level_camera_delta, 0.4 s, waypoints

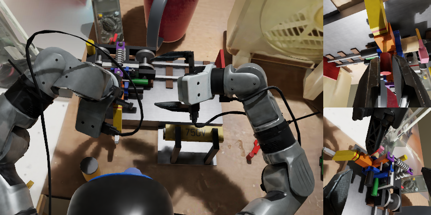R 39 523 331, -91 37 16, -13 -66 74, 82. L -43 576 334, 18 90 41, -93 2 38, 11. Camera 716, 8 88 47, 100 -9 0

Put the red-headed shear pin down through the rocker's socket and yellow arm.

R500500500500500499501 L499509500500500499489
